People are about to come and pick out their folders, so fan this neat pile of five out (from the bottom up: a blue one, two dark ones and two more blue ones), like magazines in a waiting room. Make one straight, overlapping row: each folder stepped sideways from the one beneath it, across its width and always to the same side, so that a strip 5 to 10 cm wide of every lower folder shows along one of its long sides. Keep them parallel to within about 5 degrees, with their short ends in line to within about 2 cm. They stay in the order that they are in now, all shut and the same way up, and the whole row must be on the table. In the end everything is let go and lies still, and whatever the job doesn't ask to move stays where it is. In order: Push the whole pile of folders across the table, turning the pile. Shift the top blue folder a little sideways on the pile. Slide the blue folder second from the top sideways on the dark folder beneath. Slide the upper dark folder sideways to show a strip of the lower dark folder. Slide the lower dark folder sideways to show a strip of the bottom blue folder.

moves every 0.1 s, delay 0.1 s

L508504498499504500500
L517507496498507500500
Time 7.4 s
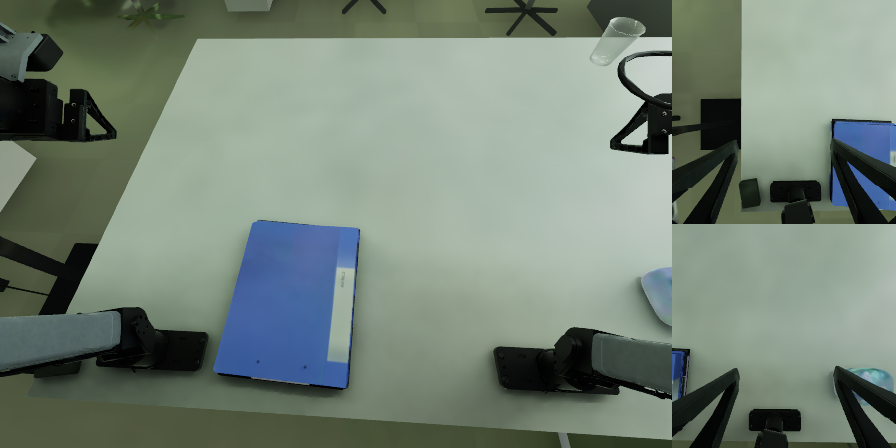C562 R608580321499589546600502497098 L400580332503589546600500495098

L537517489496517501500
L552522481495524502500
L563528468495532503500
L566530460495536504500
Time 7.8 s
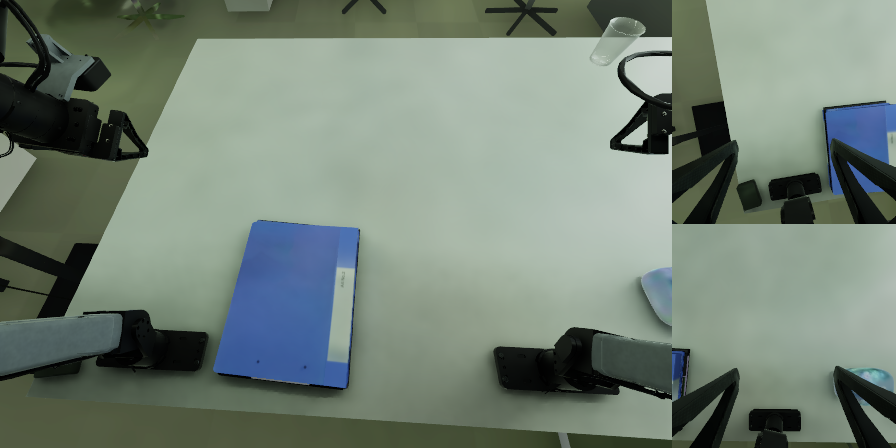C562 R608580321499589546600502497098 L416588328512592537596499471098

L560533452495538505500
L554534447495538506500
L543536443495538506500
L536536440496539506500
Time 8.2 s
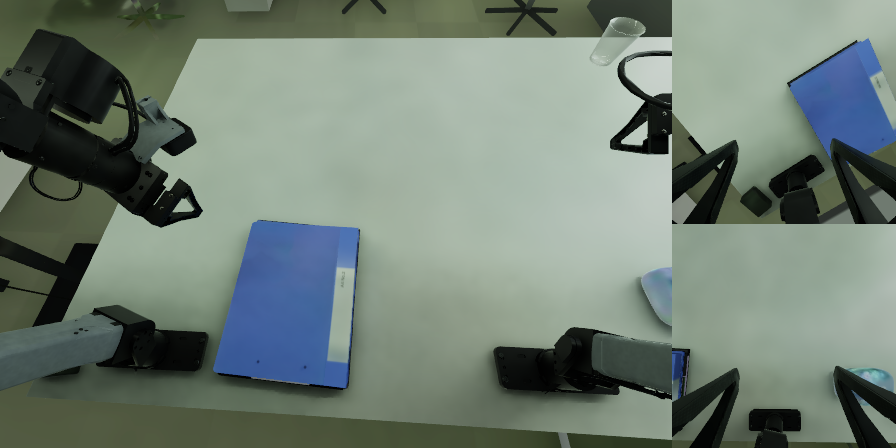C562 R608580321499589546600502497098 L435599312520595524577500437098

L525537438497539507500
L518538436497539507500
L507539438498539508500
L499539440498539508500
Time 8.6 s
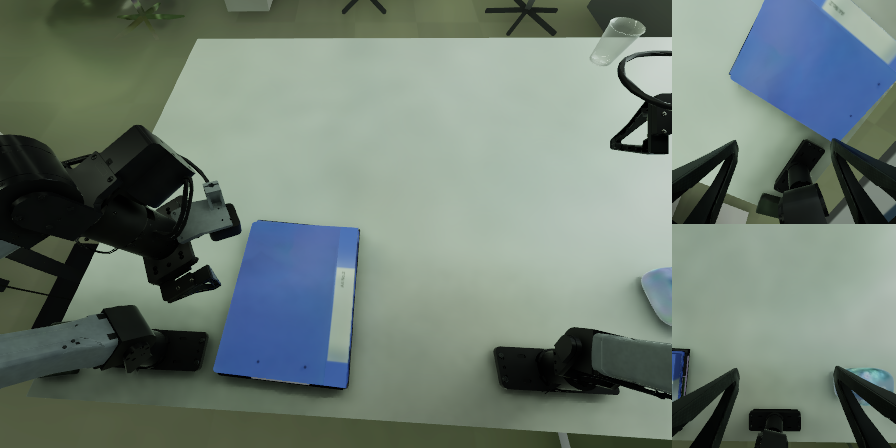C562 R608580321499589546600502497098 L445615287519598507536500407098

L491536448499536508500
L487533455500533507500
L487524469500524506500
L488517479500517504500
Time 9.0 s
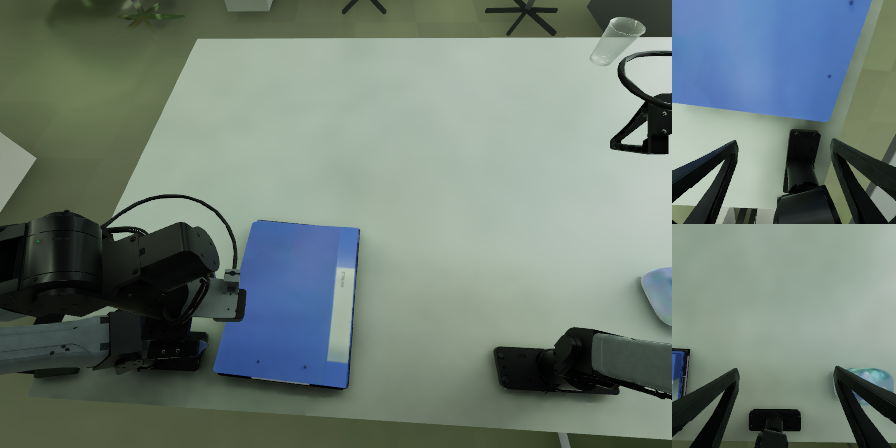C562 R608580321499589546600502497098 L442625272513599500501499400098

L492508490501509502500
L494503495501505501500
L496500498
L496500499
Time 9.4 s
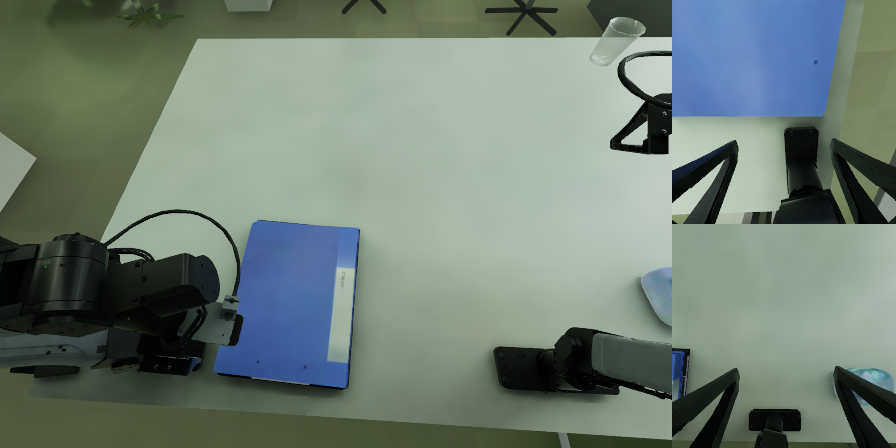C562 R608580321499589546600502497098 L441628269511599499491500400098

L495500498
L495500498
L495500498
L496500499
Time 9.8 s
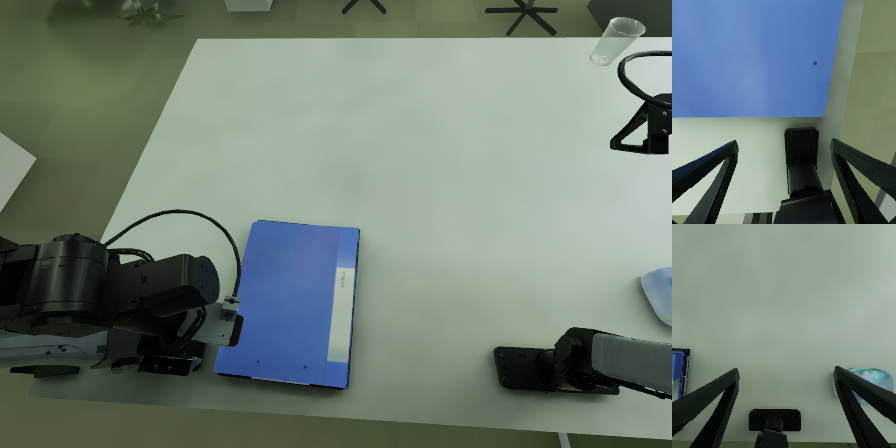C562 R608580321499589546600502497098 L441628269512599499491501400098

L496500499
L497501499
L498501499
hold
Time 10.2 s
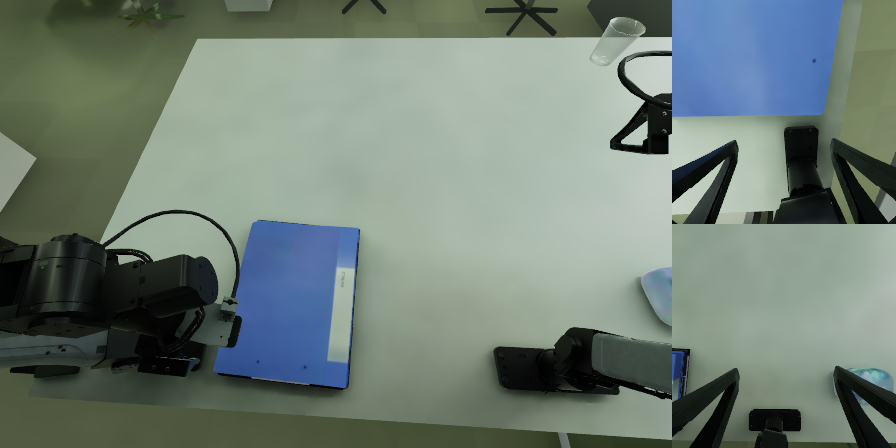C562 R608580321499589546600502497098 L440628268511599499490500400098

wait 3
L498507502
L497514503
L497526504
L501534504
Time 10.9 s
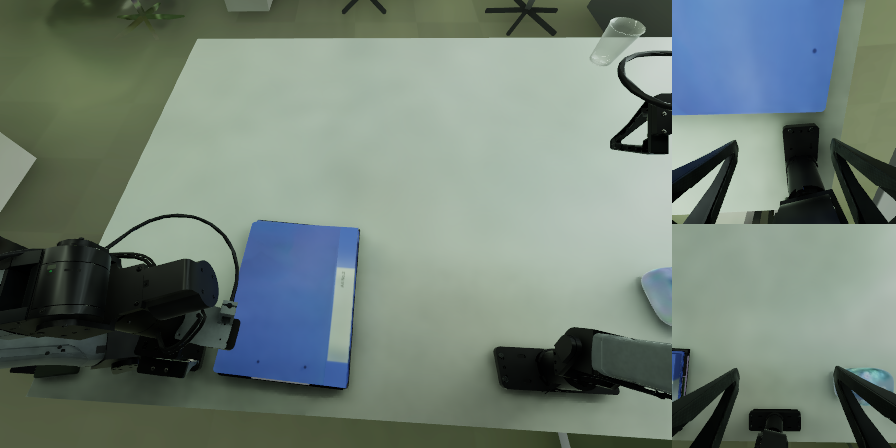C562 R608580321499589546600502497098 L438632268508600499489500401098

L505537504
L510535504501500496500
L515529505501499495500
L517524505501499494500
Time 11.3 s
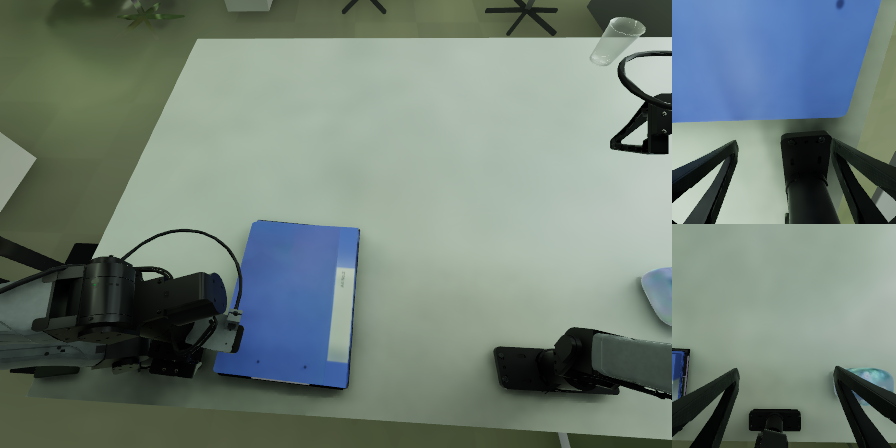C562 R608580321499589546600502497098 L436645268507600499489499401098

L518519504501499494500
L517514504501499495500
L524508501501497495500
L530504499501494494500
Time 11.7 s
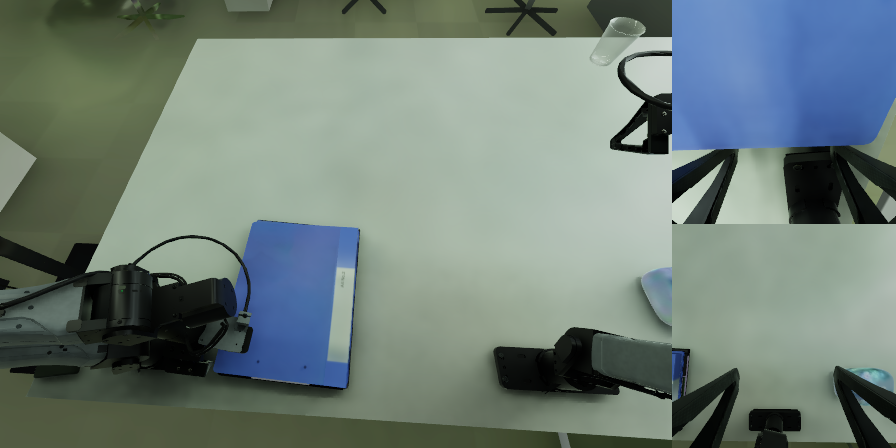C562 R608580321499589546600502497098 L438651269508600499489500401098

L536502497501491494500
L543498497501487491500
L553494498501484489500
L564491499501482486500
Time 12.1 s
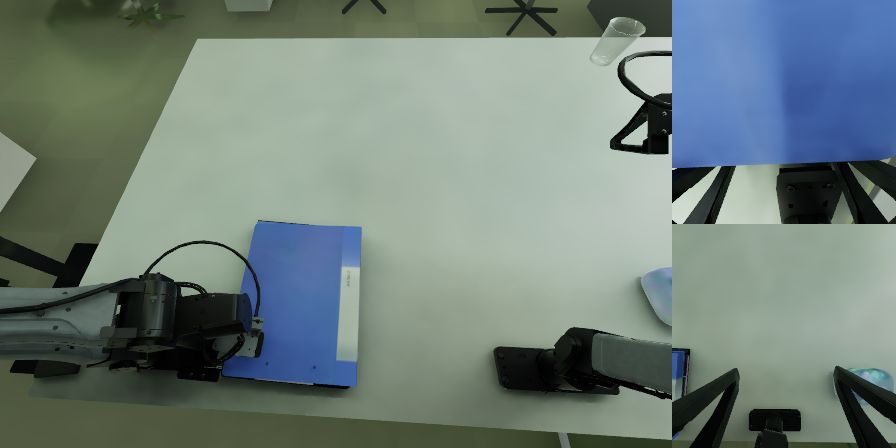C562 R608580321499589546600502497098 L441654266502600499492499400098

L573491501502479483500
L578491502502478481500
L579491505503477481500
L579491507503477481500
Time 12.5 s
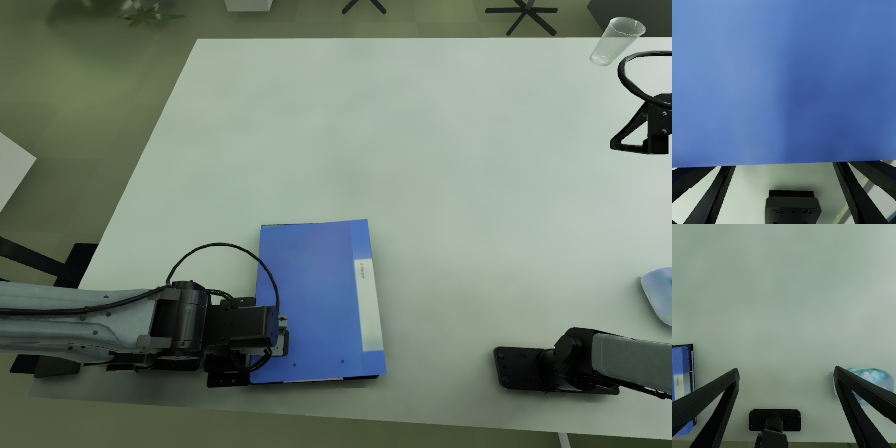C562 R608580321499589546600502497098 L453654264505600500507500400098

L577492509504478482500
L574491511504478483500
L564492511504482484500
L554492511504485485500
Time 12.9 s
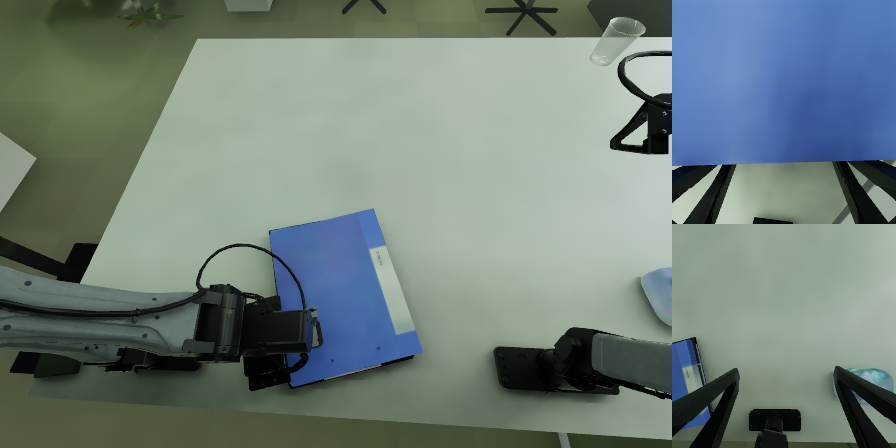C562 R608580321499589546600502497098 L468654265511599503523501403098

L540493510504489488500
L531493509504492490500
L526493508503494491500
L525493508503494491500
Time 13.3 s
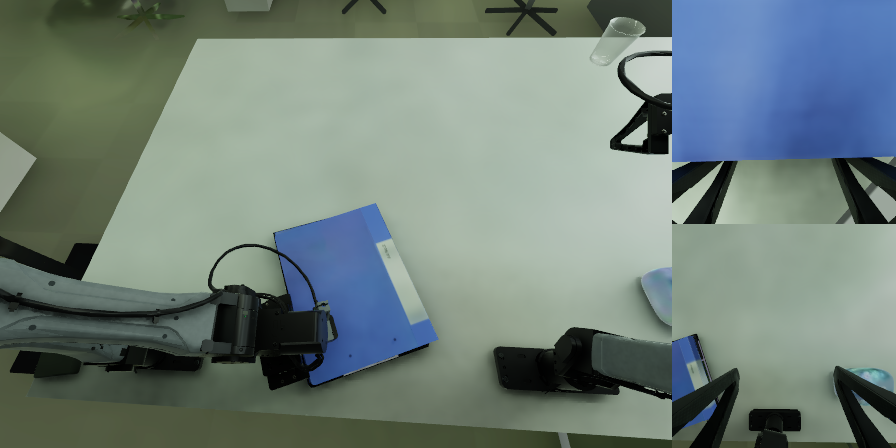C562 R608580321499589546600502497098 L474654265514599505530501405098

L525493508503495491500
L525493508503495491500
L523493507503496491500
L517495505502497493500
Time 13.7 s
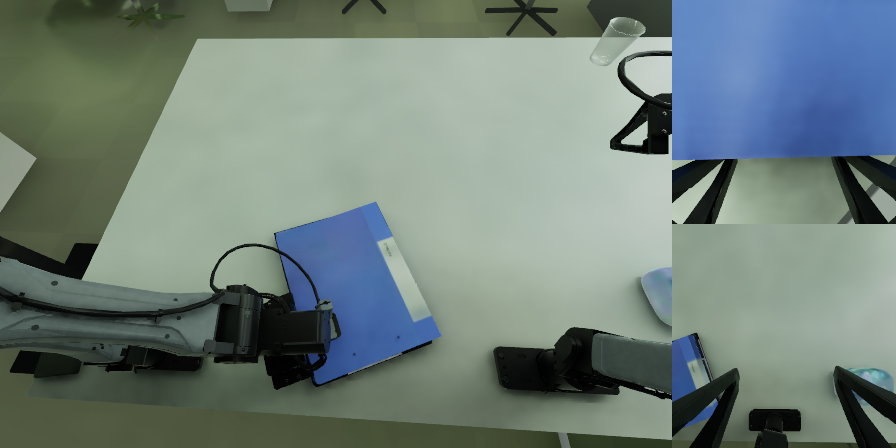C562 R608580321499589546600502497098 L478653266518598507533501406098

L510497503501499496500
L505498501
L502499500
hold
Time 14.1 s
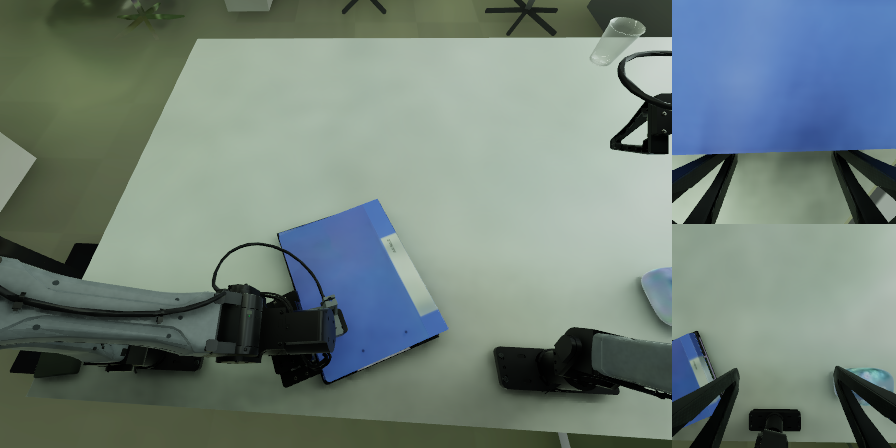C562 R608580321499589546600502497098 L480652267521597509535501406098

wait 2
L507500500500499499500
L514500501500496499500
L529500504501491498500
L541500506501486498500
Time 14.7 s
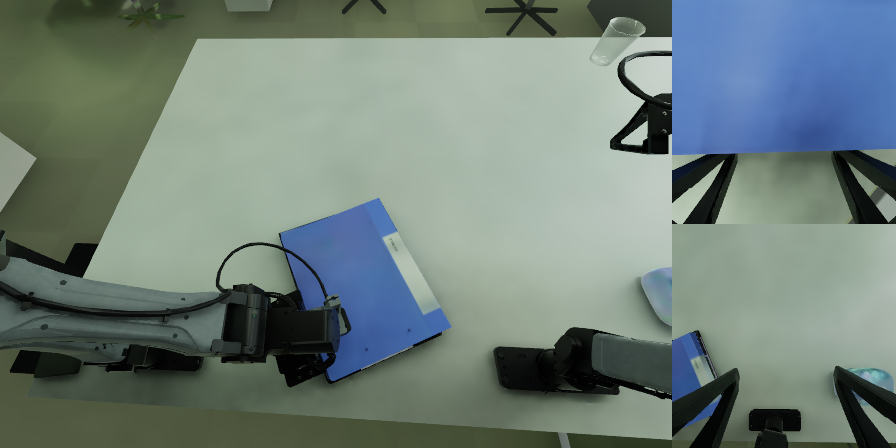C562 R608580321499589546600502497098 L484652267521597510537501407098

L548500510501482497500
L549500513501480497500
L545500516501479498500
L541502520501478499500
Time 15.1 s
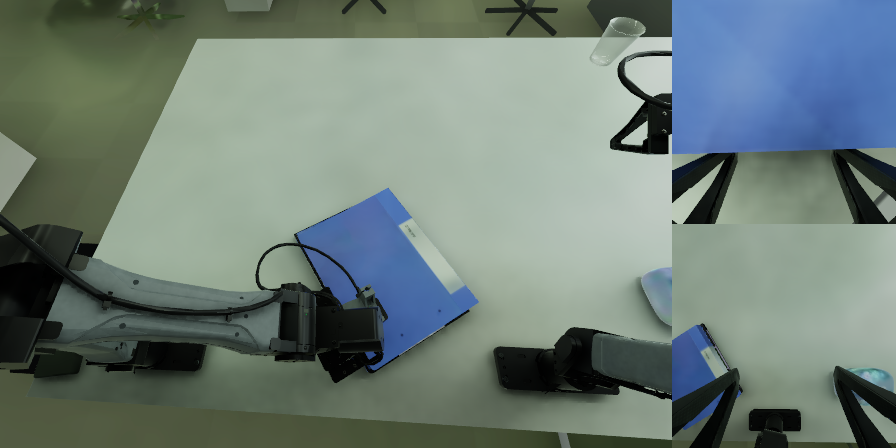C562 R608580321499589546600502497098 L500652270524596514550500413098

L537503525502477501500
L534505528502477502500
L529506532502476503500
L525507534503477504500
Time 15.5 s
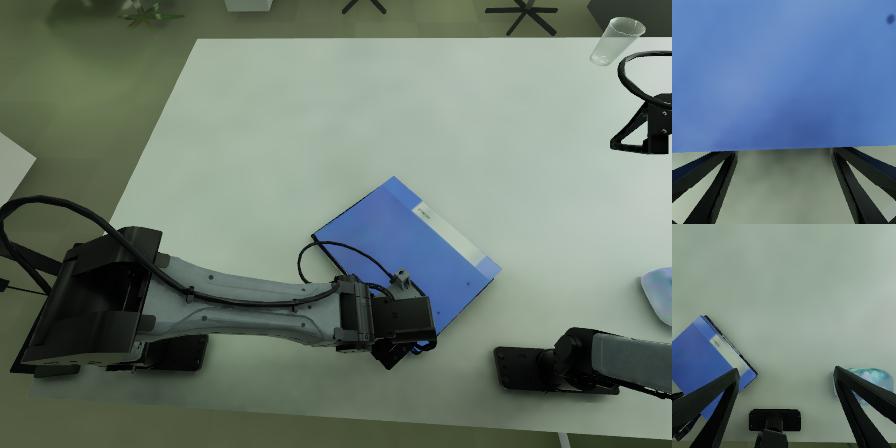C562 R608580321499589546600502497098 L521651276527594520567497426098

L513509530502480506500
L502512525501484507500
L488515516500489509500
L480516508500493510500
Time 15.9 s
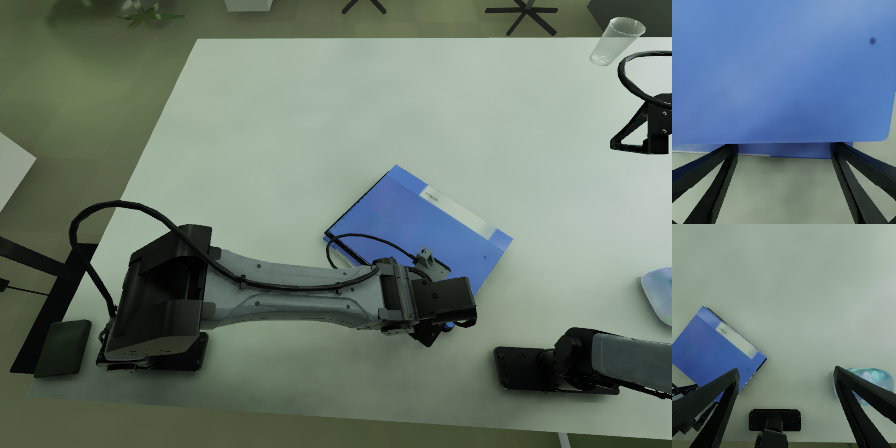C562 R608580321499589546600502497098 L532649284528593526578494437098

L477516504500495511500
L476516504500496511500
L477516504500496511500
L476516504500496511500
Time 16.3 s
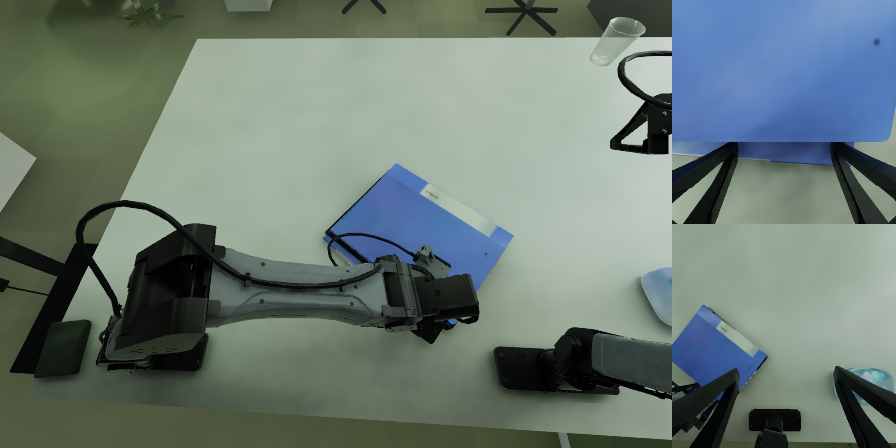C562 R608580321499589546600502497098 L532649284527593526578494438098

L477515504500497510500
L479515503500498510500
L479514503500498510500
L480514503500499510500
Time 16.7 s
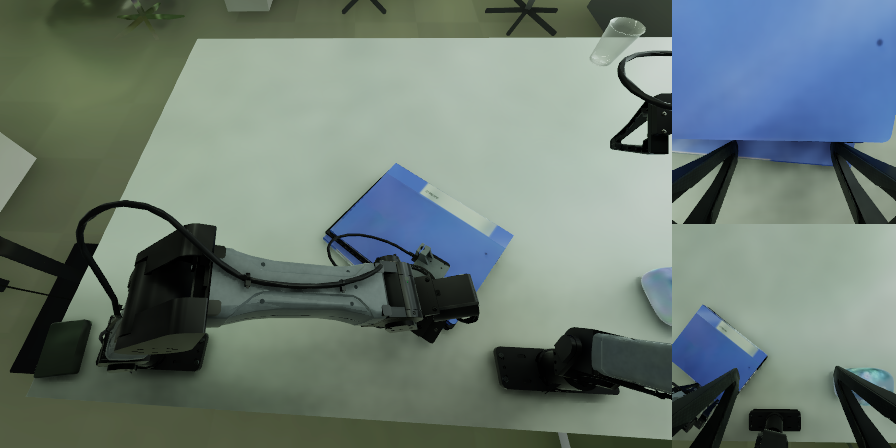C562 R608580321499589546600502497098 L532649284527593526580494440098

L481514503500499509500
L482514502501500509500
L483514502501500508500
L483513503501500508500
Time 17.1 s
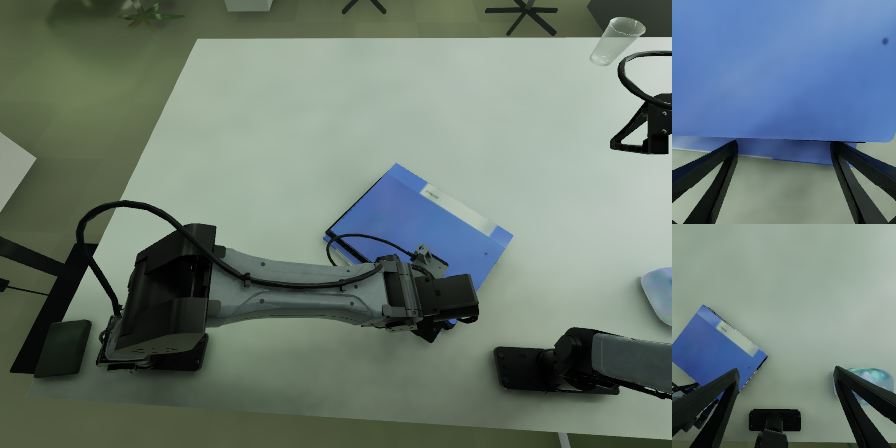C562 R608580321499589546600502497098 L531649284526593526580495441098

L483514503500500508500
L483514503500500508500
L483514502501500508500
L483514502501500509500
L483514502500500508500
L483514503500500508500
L483514502501500508500
L500500500500500500500
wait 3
L498496499
L497490498
R496502503499496499500 L490477496497500503500
R492505505499493498500 L483463493494500505500
R480512511497484496500 L484455494493502504500
R470518516495475494500 L492447493492505500500
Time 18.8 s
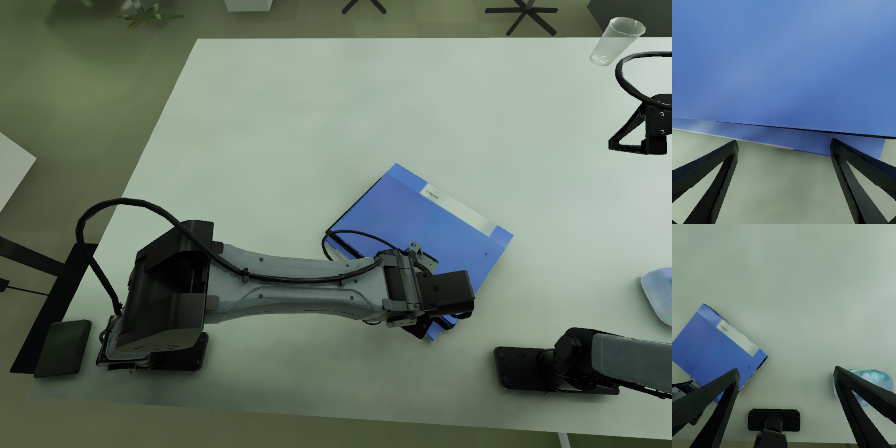C562 R605580322498589546600501503098 L523648286512596527582505444098

R457527519492466492500 L490439496491507497500
R451532520492460490500 L485432499491508496500
R443535516493455488500 L477425506491509494500
R439536512494452487500 L472421510491509492500
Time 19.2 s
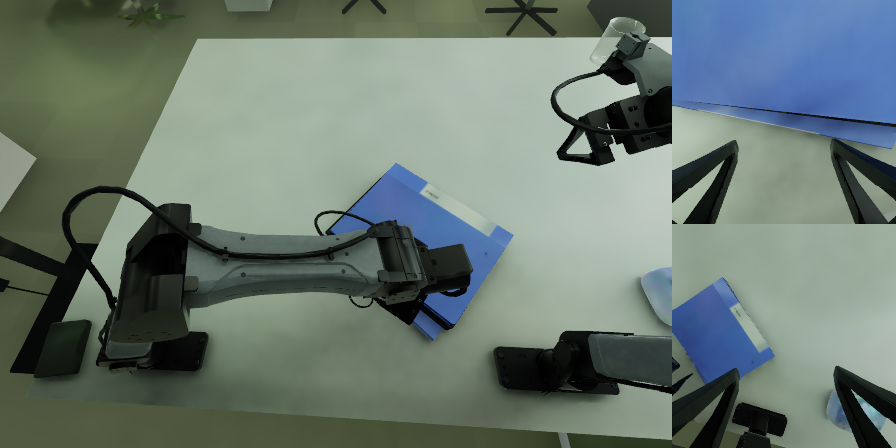C562 R591588328489592537593497536098 L516640291504597523582510443098

R436536505495450487500 L464423513491509491500
R435537501495449487500 L457428514492509491500
R436539493495449487500 L448435513493509491500
R436540488496449487500 L441441512494509491500
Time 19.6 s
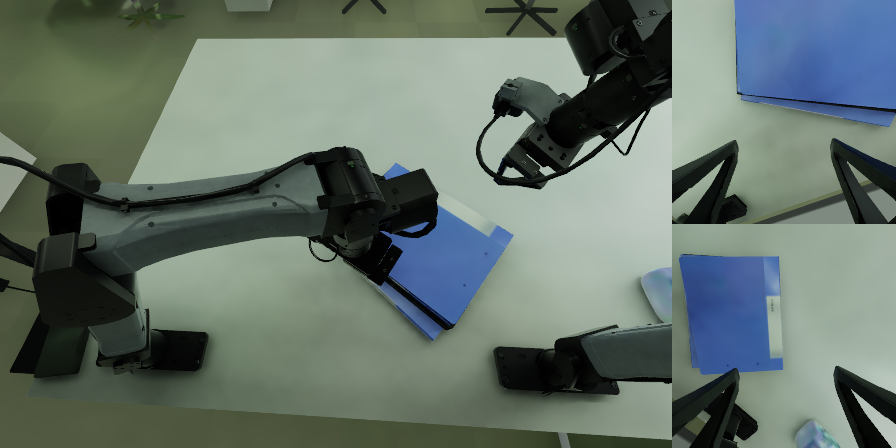C562 R568599329484596523561491579098 L501622302504598519582508443098

R438541479496449487500 L435447509495509490500
R439541473496448487500 L431451508497508488500
R442541466497448488500 L430459502500508487500
R444542461496447488500 L433466497502508486500
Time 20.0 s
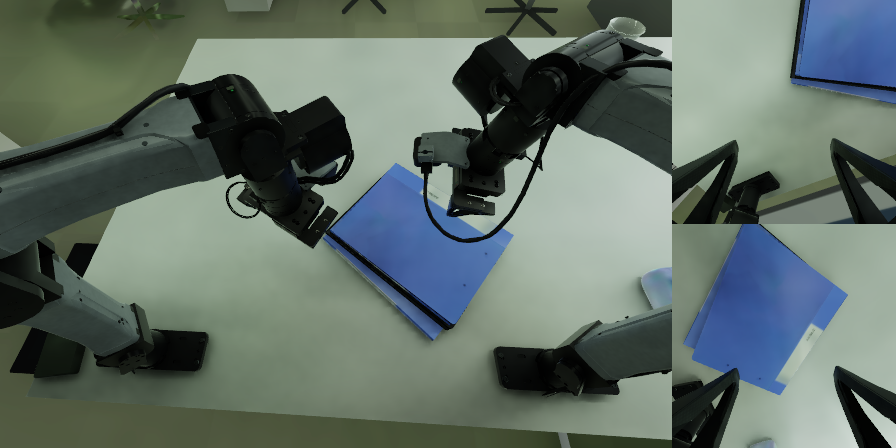C562 R543613321486599509503491600098 L471609312502599516584507446098

R451542455497448488500 L445475491504509485500
R455542453497449488500 L455481490505509485500
R465538454497455489500 L475486490505509486500
R473534457497459489500 L490487492506509487500
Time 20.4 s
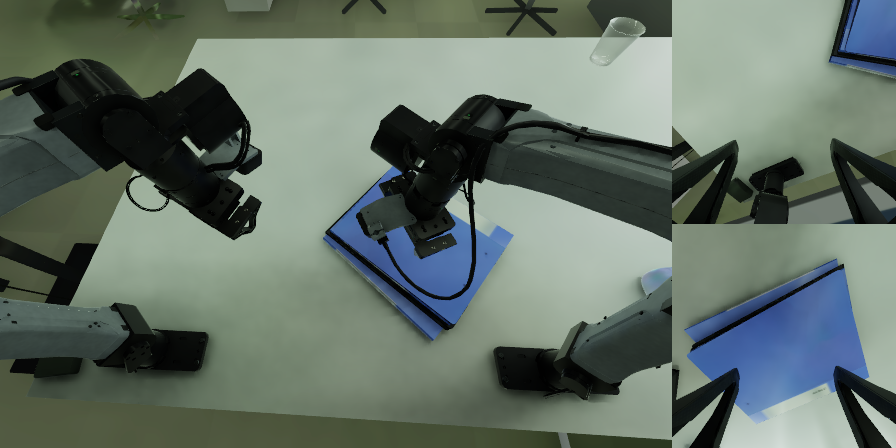C562 R525625306493600501451495587098 L446606311504598518585506448098

R485525468498470491500 L506488493505510487500
R493520476498478492500 L514488495504509487500
R502513487498487494500 L518486497505508486500
R506509493498493495500 L519485498505507486500
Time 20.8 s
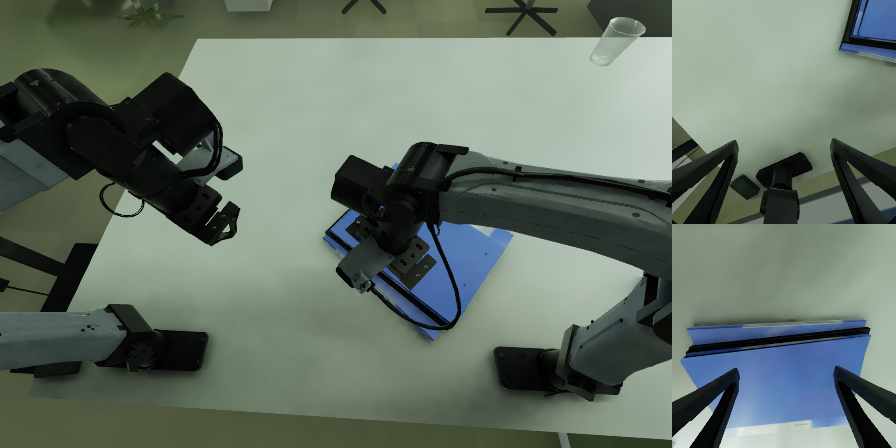C562 R518630298497600500430498571098 L443607310504598517583507445098

R508508495498496495500 L519485498505506486500
R509507495498497495500 L519485498505506486500
R509507494498498495500 L517487498504505488500
R509507494497498495500 L514491498502504491500
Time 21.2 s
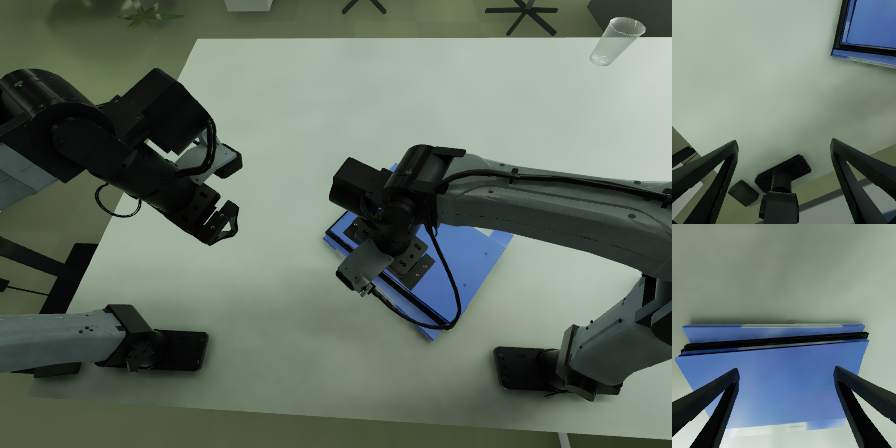C562 R518631298497600500428498570098 L445604310512597521582502443098

R508505495498499495500 L510496499501502495500
R506504496498499496500 L506499500
R505502496498499497500 L503499500
R503501497
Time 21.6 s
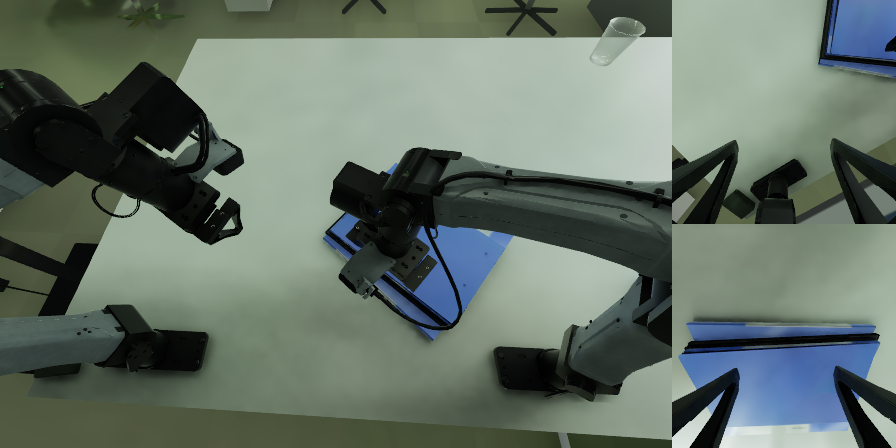C562 R520632297500600499427501569098 L448603310517596521581499441098

R501500498
hold
hold
hold
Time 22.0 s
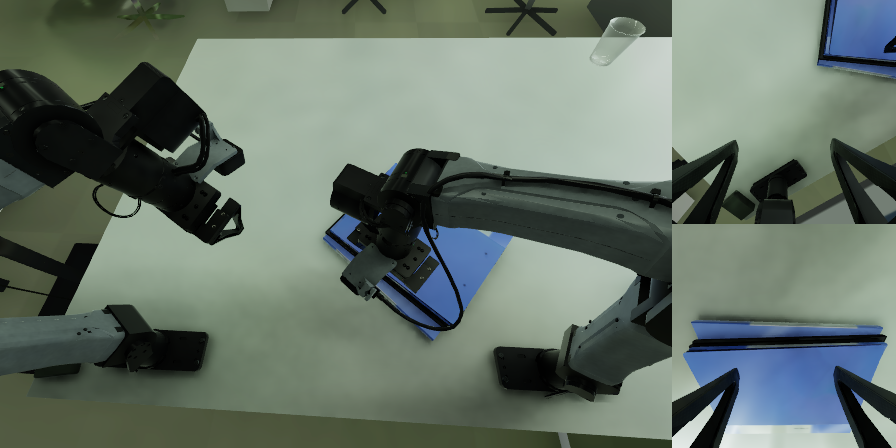C562 R520632297502600498427503568098 L448603309517596521581499441098

hold
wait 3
R498500498502500499466
R498500496504500498466
R498502492507500495482
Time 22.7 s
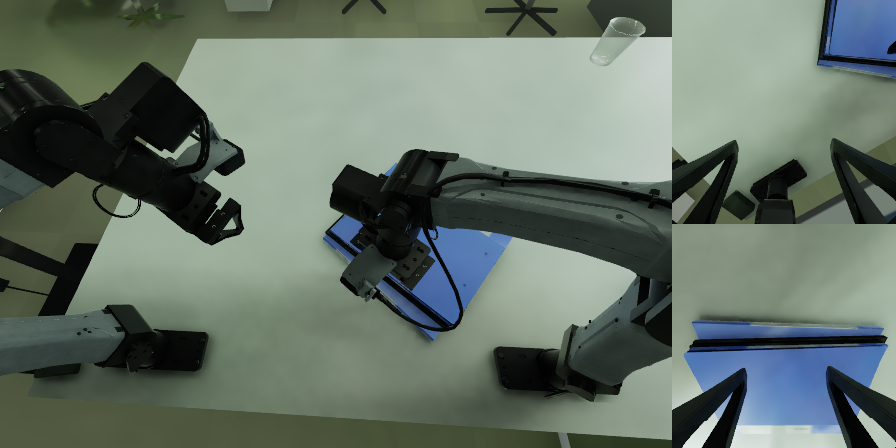C562 R520632296502600498427503568074 L448603309517596521581499441098

R500504489510500493500
R504511488512501492500
R508517488512502492500
R510522492510503494500
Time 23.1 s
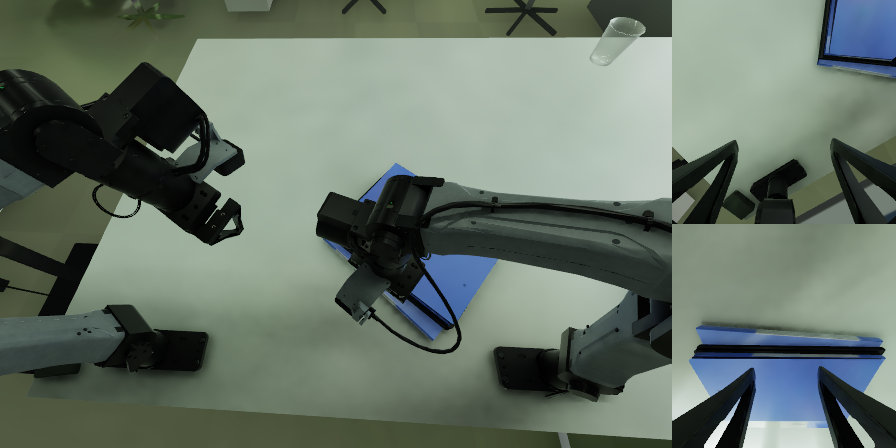C562 R519635289510599506424504564065 L448603309517596521581499441098

R507523498508504497500
R504522502506504500500
R502520503505504502500
R501516503504503502500
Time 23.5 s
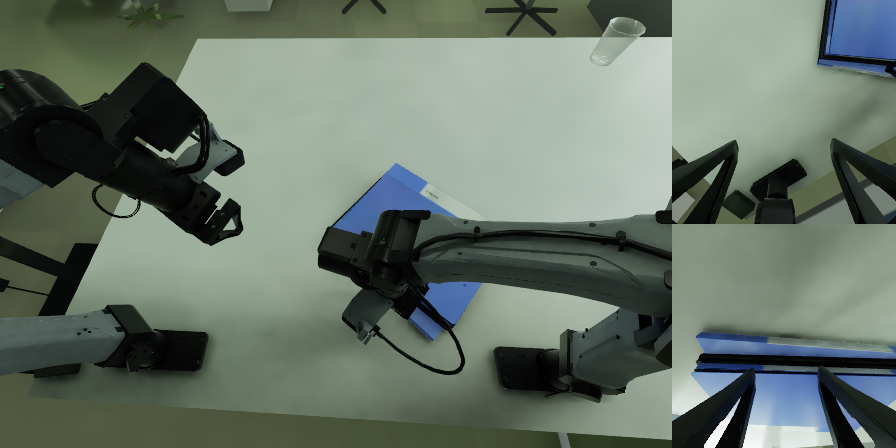C562 R523642287514598510425504566065 L448603309517596521581499441098

R499511503504502502500
R498506503503502502500
R498504503503502502500
R500503503503502501500
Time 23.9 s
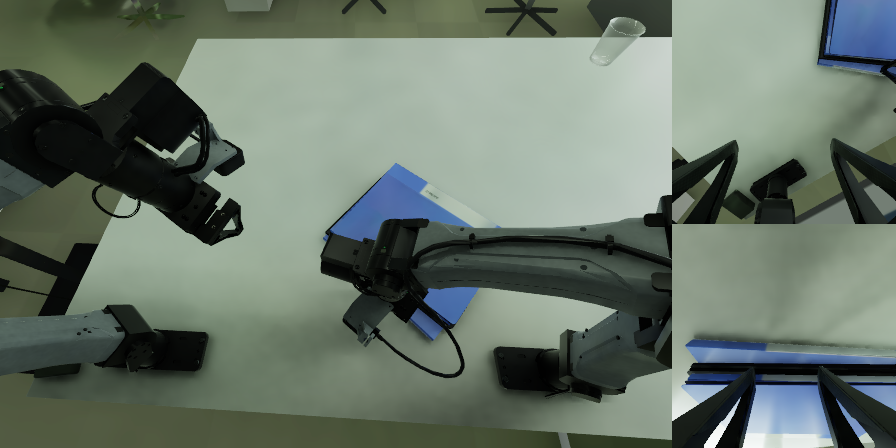C562 R522644287513598511425502566065 L448603309517596521581499441098

R501502503
R501502503
R502502502
R501501502
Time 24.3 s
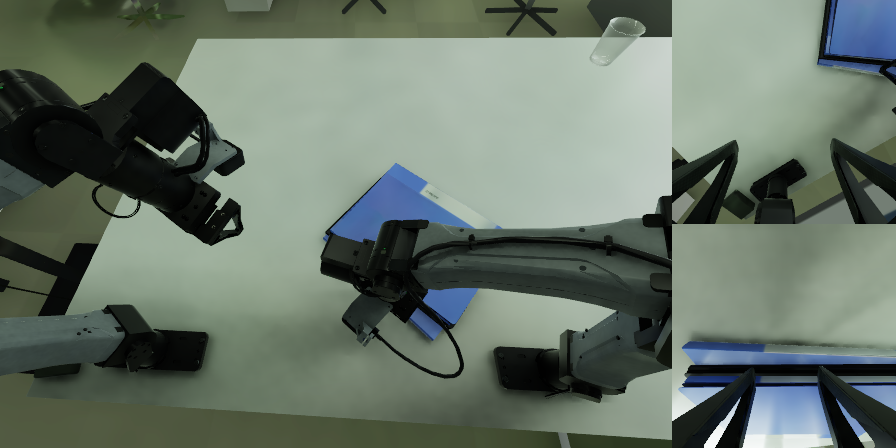C562 R522645287513598512425502566065 L448603309517596521581499441098

hold
hold
hold
hold
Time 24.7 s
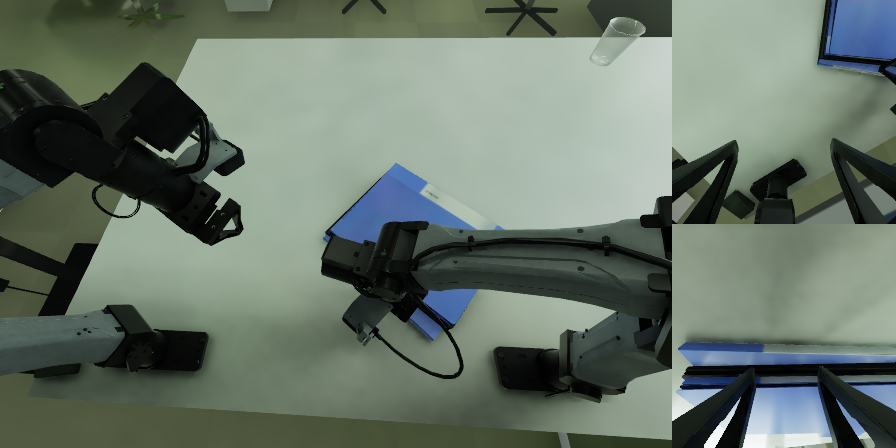C562 R522645288513598513426501567065 L448603309517596521581499441098

hold
R504499502501499498500
R507498505503500496500
R510499514502500497500
R513499521
R515500527497499499500
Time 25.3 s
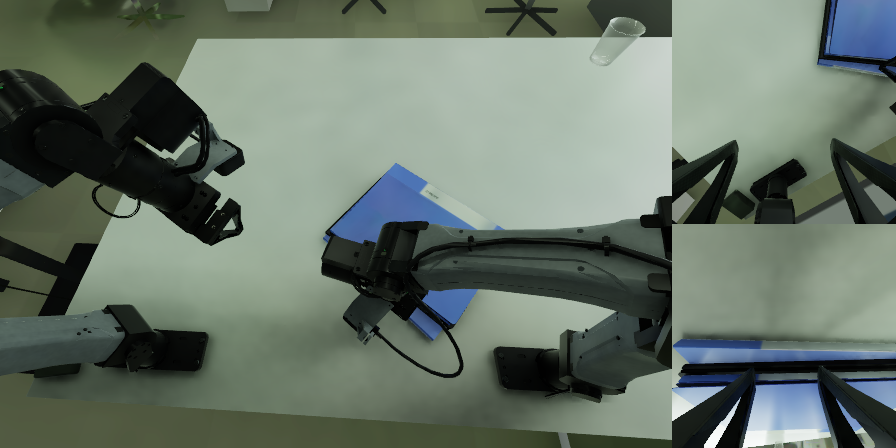C562 R523645289514598516426500567065 L448603309517596521581499441098

R517501532496499500500
R518501532495498500500
R518501529494497501500
R518501525494496501500
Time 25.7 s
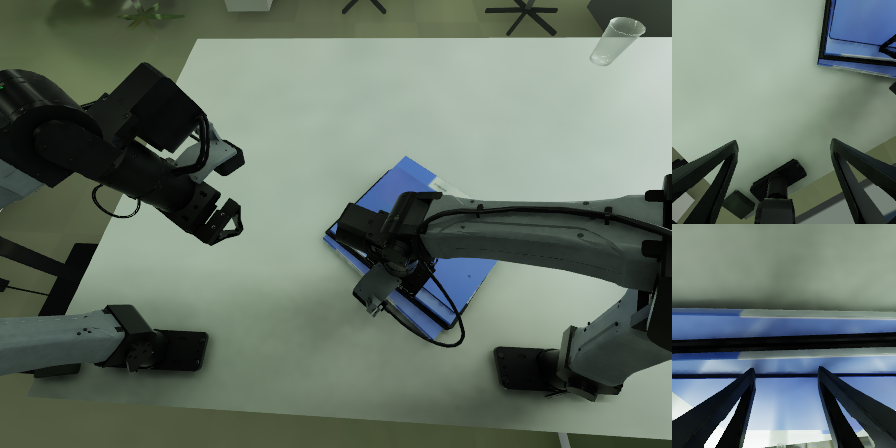C562 R529645301515598512428502569065 L448603309517596521581499441098

R517501523494496501500
R513501516495496501500
R510501512496496501500
R502501502497496501500
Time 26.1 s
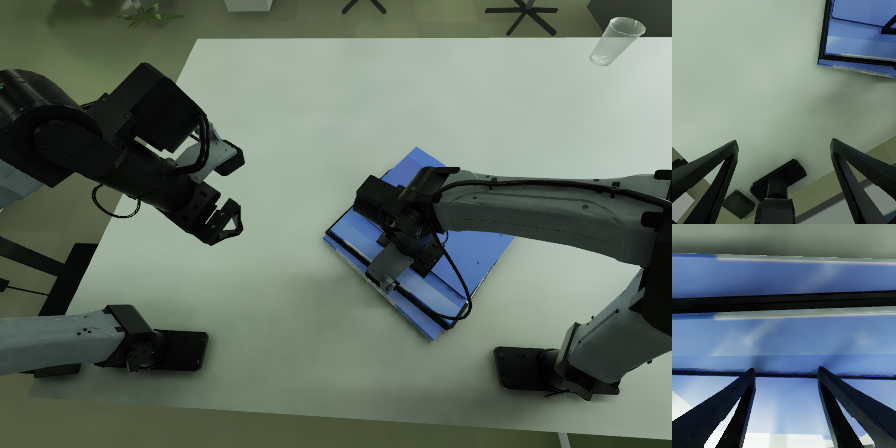C562 R534645307514599509427504569065 L448603309517596521581499441098

R497501496497497501500
R497500496498498501500
R499500498
R499500498
R499501498
R498501497
R498500498
R498500498
R499501498
R499501498
R499501498
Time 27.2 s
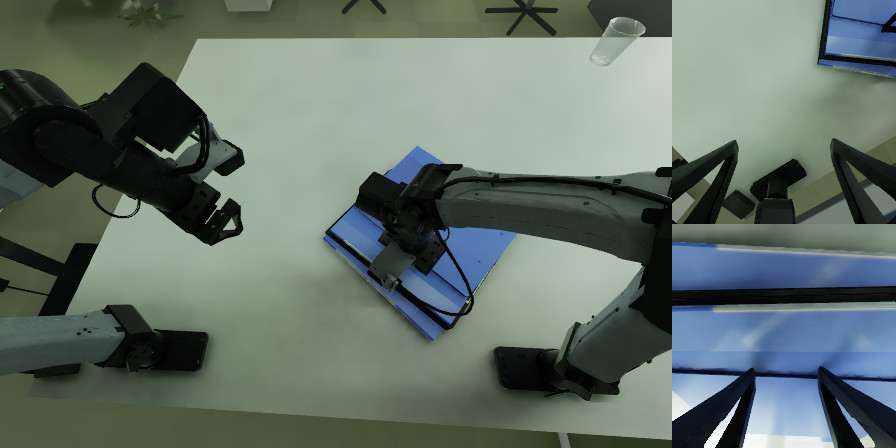C562 R535645307514599508426505567065 L448603309517596521581499441098

R499500498
R499500498
R499500498
hold
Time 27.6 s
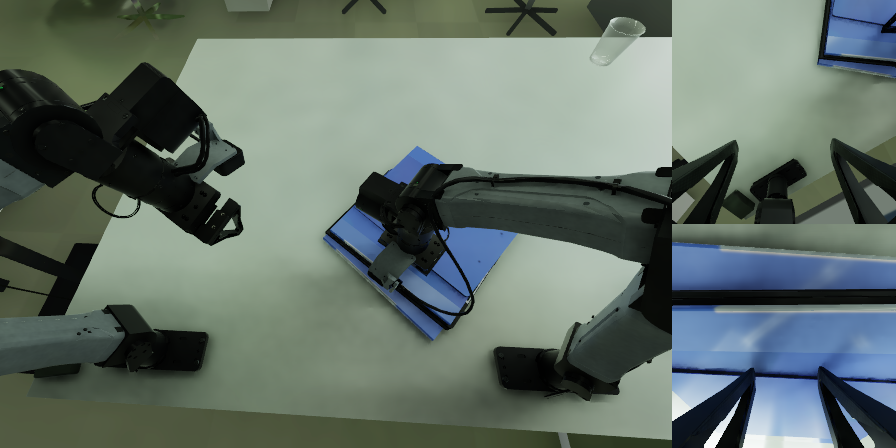C562 R534645307514599508426505567065 L448603309517596521581499441098

R497496498
R494492498
R488487495
R484482494501500500500
R478486484502500501500
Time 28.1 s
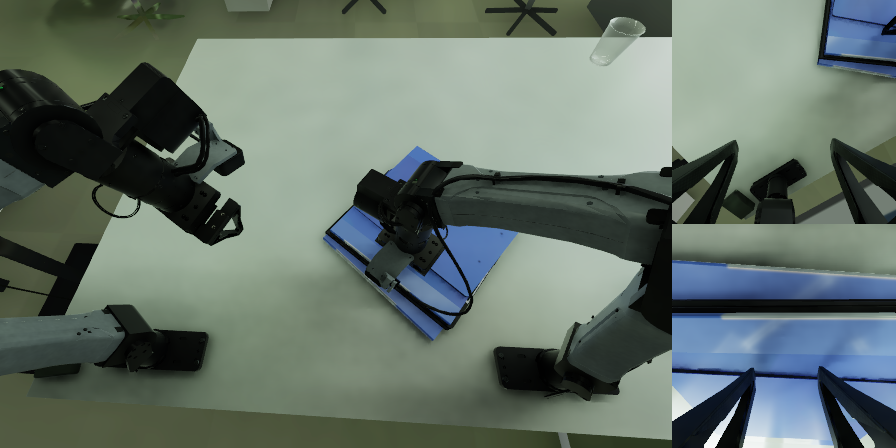C562 R531643306511599506425504566065 L448603309517596521581499441098

R476492475
R476499469502502500500
R475502470503503501500
R482508477503504501500
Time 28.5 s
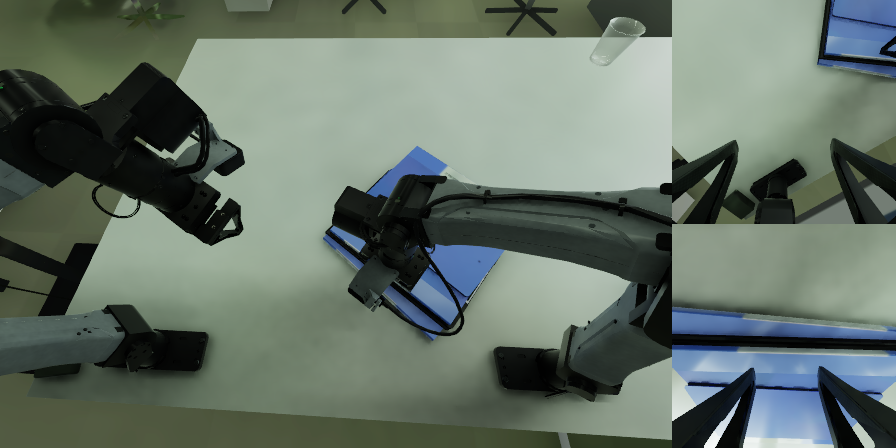C562 R522641295508599506423502563065 L448603309517596521581499441098

R488513484503504500500
R496515494503505500500
R501515499503504499500
R502512502503503499500
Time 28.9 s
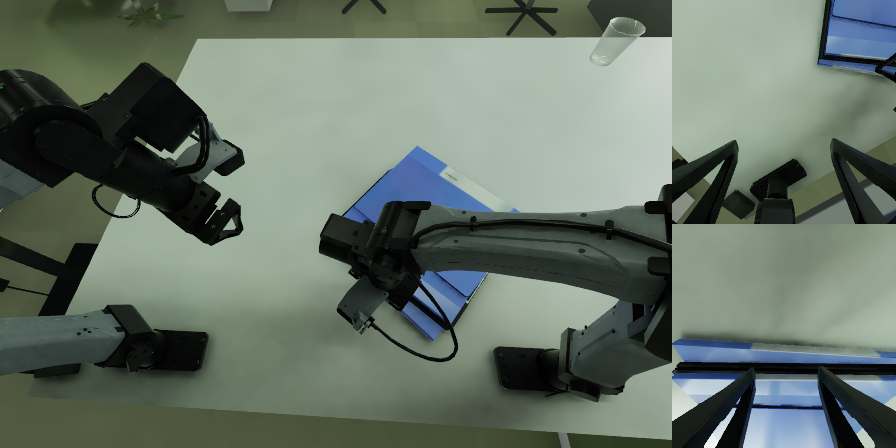C562 R519644290507600506424501565065 L448603309517596521581499441098

R501510503504502499500
R501508503503502499500
R501506503503501499500
R501504503503501499500
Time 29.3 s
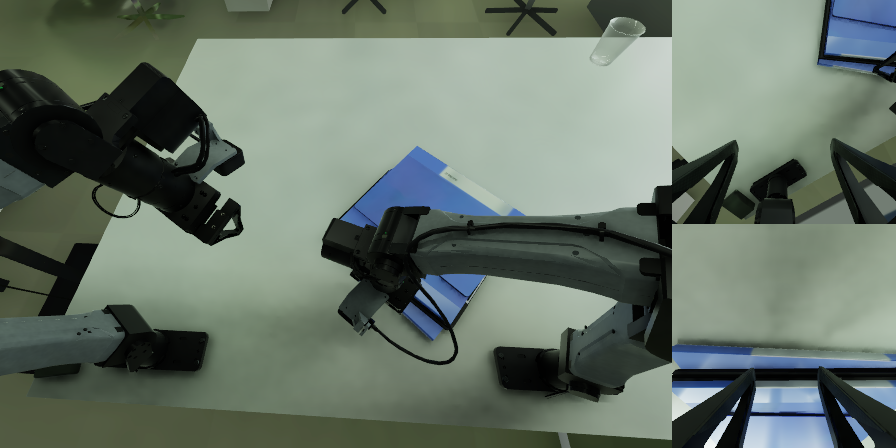C562 R519645289506600506425501566065 L448603309517596521581499441098

R501504503503501498500
R502504503503501498500
R501503503503501498500
R501503503503501498500
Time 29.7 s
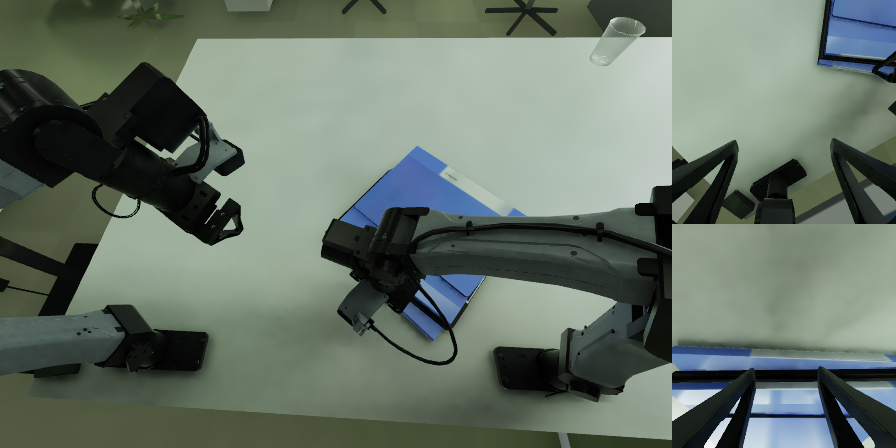C562 R519646289506600506425500566065 L448603309517596521581499441098

R502502503503501499500
R501501503
R501500503
R500499502
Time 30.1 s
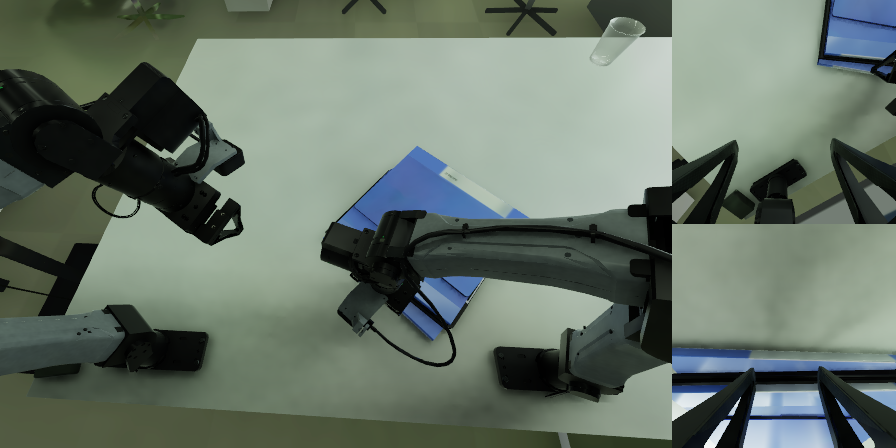C562 R519647290507599508425500567065 L448603309517596521581499441098

hold
hold
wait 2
R503499503502499498500
R507498506505499496500
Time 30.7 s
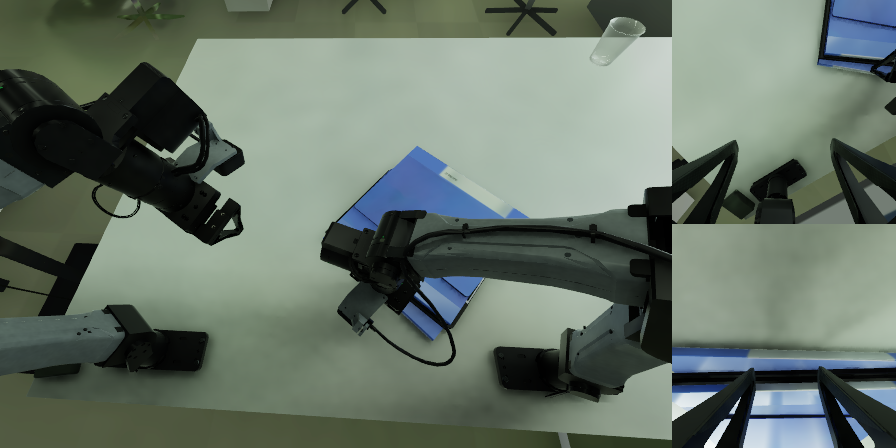C562 R519647290508599509425500567065 L448603309517596521581499441098

R510499512504498496500
R512499517502498496500
R515500521499498497500
R518500524498498497500
